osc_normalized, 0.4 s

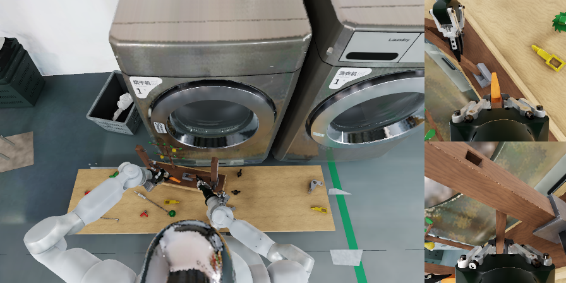R 513 51 208, 82 41 -40, -12 -56 -82, 14. L 499 190 249, 28 -42 -86, -55 67 -50, 15. Camera 41 -41 1491, 47 1 -88, -3 -100 -2

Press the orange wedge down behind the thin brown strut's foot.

[0.000, 0.000, 0.000, 0.000, 0.000, 0.000, 1.00, 0.058, -0.119, 0.040, 0.272, -0.185, -0.299, 1.00]
